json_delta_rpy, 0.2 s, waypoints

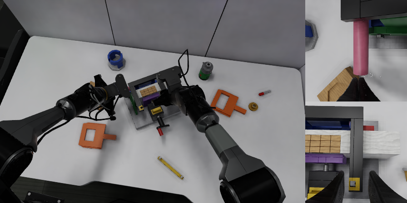R 442 -45 128, 42 27 -87, 53 -85 -1, 27. L 426 166 83, 45 -1 -89, -78 -49 -39, 0. Camera 101 -46 870, 38 6 -92, 16 -99 0

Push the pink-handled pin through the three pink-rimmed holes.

{"right": {"position": {"x": 0.3, "y": 0.6, "z": -0.3}, "rotation": {"roll": 0.0, "pitch": 0.1, "yaw": 0.1}, "grip": 0.26}, "left": {"position": {"x": 4.8, "y": -11.5, "z": -3.8}, "rotation": {"roll": 0.0, "pitch": 0.4, "yaw": -0.3}}}
